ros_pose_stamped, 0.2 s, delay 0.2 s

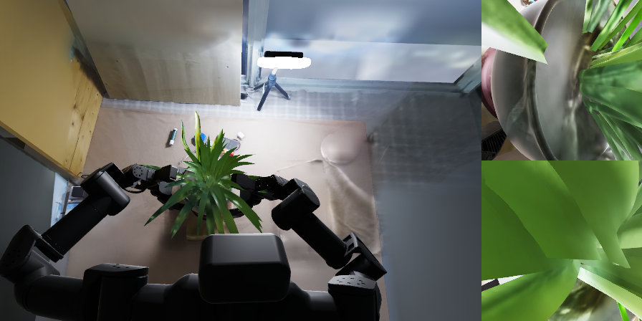R 347 70 139, -1 71 -70, 100 -2 -3, 101. L 349 169 144, 0 -71 -70, -100 -2 2, 100. Camera 44 -1 1245, 37 1 -93, 6 -100 1
right_pose: {position: {x: 0.3466, y: 0.0699, z: 0.1389}, orientation: {x: -0.662, y: -0.643, z: -0.266, w: 0.279}}
right_gripper: {position: 0.1008}
left_pose: {position: {x: 0.3488, y: 0.1691, z: 0.1439}, orientation: {x: 0.661, y: -0.643, z: 0.271, w: 0.275}}
left_gripper: {position: 0.1004}

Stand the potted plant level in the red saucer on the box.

right_pose: {position: {x: 0.3494, y: 0.0796, z: 0.1254}, orientation: {x: -0.650, y: -0.647, z: -0.282, w: 0.282}}
right_gripper: {position: 0.0967}
left_pose: {position: {x: 0.3464, y: 0.1624, z: 0.1261}, orientation: {x: 0.651, y: -0.646, z: 0.281, w: 0.283}}
left_gripper: {position: 0.0971}
